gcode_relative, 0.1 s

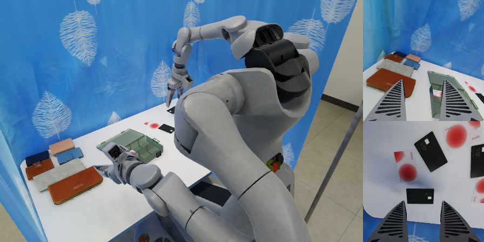R 649 -240 60, 20 2 -98, -13 99 0, 87. L 350 298 159, 92 0 -40, 13 -95 29, 94. Camera -309 504 756, 63 -53 -56, -64 -77 0

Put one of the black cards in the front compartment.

T1 G91 G1 X0.0 Y-1.8 Z-0.3 A0.0 B0.0 C0.0 S87.6
T2 G91 G1 X0.0 Y0.0 Z0.0 A0.0 B0.0 C0.0 S95.0
